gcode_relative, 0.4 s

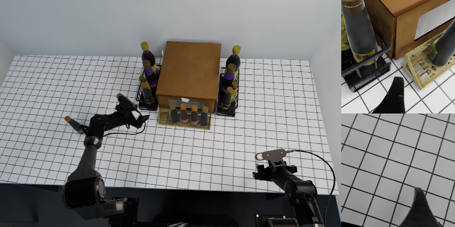R 205 -251 178, 50 15 -85, 26 -96 -1, 50. L 388 256 191, 59 -48 -65, -60 -80 5, 69. Camera -6 2 1029, 42 13 -90, 11 -99 -10

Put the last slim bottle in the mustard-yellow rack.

T2 G91 G1 X-17.6 Y52.3 Z6.6 A1.6 B1.1 C14.1 S69.6
